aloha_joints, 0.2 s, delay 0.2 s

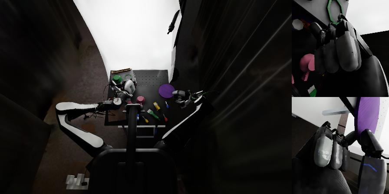R joints -71 -70 109 -68 43 158, 460 -300 2, 78 63 0, 0 0 100, 6, tips 37 86 66, 37 56 71, 23 74 6, 39 72 -7, 54 70 -19. L joints 25 -67 43 100 39 21, 464 96 123, 27 25 -93, 67 -74 -1, 58, tips 34 -115 76, 35 -32 80, 19 -74 13, 34 -73 -1, 48 -73 -14. Camera -162 -47 1163, 46 -2 -89, -7 -100 -1
[0.437, -1.161, 0.744, 1.754, 0.687, 0.366, 0.61, 0.034, -0.115, 0.076, 0.035, -0.032, 0.080, 0.019, -0.074, 0.013, 0.034, -0.073, -0.001, 0.048, -0.073, -0.014, -1.243, -1.223, 1.895, -1.191, 0.749, 2.762, 0.06, 0.037, 0.086, 0.066, 0.037, 0.056, 0.071, 0.023, 0.074, 0.006, 0.039, 0.072, -0.007, 0.054, 0.070, -0.019]

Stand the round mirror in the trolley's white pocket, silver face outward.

[0.391, -1.137, 0.697, 1.674, 0.691, 0.428, 0.68, 0.034, -0.115, 0.076, 0.035, -0.033, 0.080, 0.019, -0.074, 0.013, 0.034, -0.073, -0.001, 0.048, -0.073, -0.014, -1.241, -1.223, 1.896, -1.196, 0.750, 2.767, 0.00, 0.037, 0.086, 0.066, 0.037, 0.056, 0.071, 0.023, 0.074, 0.006, 0.039, 0.072, -0.007, 0.054, 0.070, -0.019]
